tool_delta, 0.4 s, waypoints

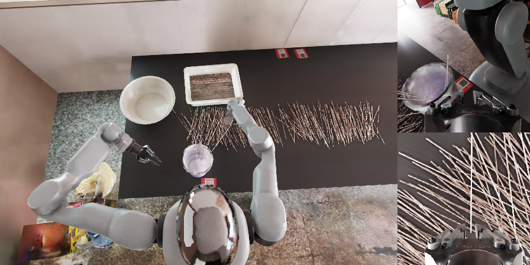R 225 1343 593, 6 100 7, -80 0 59, 19. L -222 1062 245, 69 63 -34, -62 27 -74, 19. Camera 1389, -1 93 37, 100 1 0

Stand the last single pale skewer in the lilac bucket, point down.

R487501519500492500501 L500500500500500500501
